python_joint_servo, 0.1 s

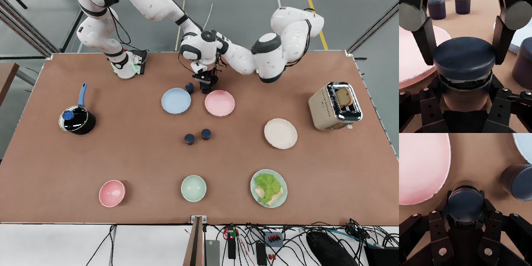R joints 64 27 10 -114 -7 140 95, 170 53 71, 0 -1 -100, -29 -96 1, 59. L joints -24 80 -62 -140 142 57 -145, 172 51 22, 89 -27 -37, -29 -96 0, 60. Camera 822 24 940, -33 -1 -94, 0 100 -1
right.servo_j([1.114, 0.468, 0.166, -1.998, -0.125, 2.451, 1.658])
right.gripper.move(0.059)
left.servo_j([-0.413, 1.395, -1.082, -2.445, 2.486, 0.993, -2.529])
left.gripper.move(0.060)

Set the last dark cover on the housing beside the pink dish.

right.servo_j([1.113, 0.479, 0.165, -1.998, -0.130, 2.459, 1.659])
right.gripper.move(0.045)
left.gripper.move(0.045)
